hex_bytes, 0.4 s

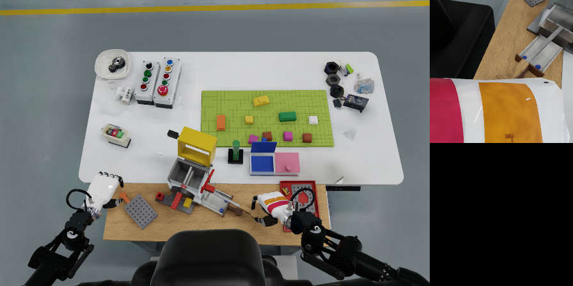R 111 1113 245, -71 67 -21, -27 1 96, 25, tips -71 112 181, -80 167 200, -69 120 145, -87 120 134, -108 124 127. L -345 1160 330, 41 91 7, 3 -9 100, 39, tips -1 137 172, 4 199 183, 17 144 132, 32 153 122, 53 161 116. Camera 1207, -1 91 41, 100 2 0

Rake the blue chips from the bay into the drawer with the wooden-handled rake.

8558368717B18347BAE1080080080080080080080080080080080080080080080080080080080080080085A800800800800800800800800800800800800800800800
